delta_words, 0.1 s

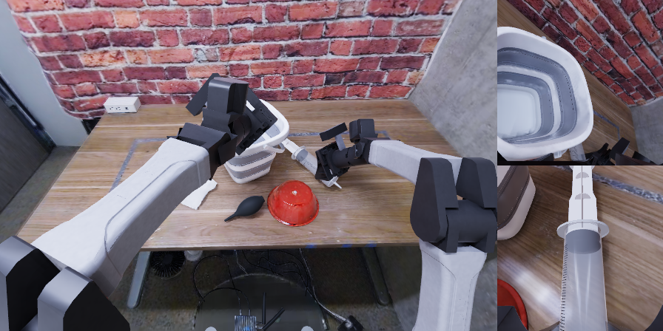R 243 609 522, -47 72 51, 80 10 60, 45. L 26 359 456, 24 39 89, 69 -71 13, 73. Camera 631, -1 73 68, 100 1 0

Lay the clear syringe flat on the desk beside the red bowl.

R left 1 down 3 near 2 tipnear 1 ccw 1 open 14 L open 1
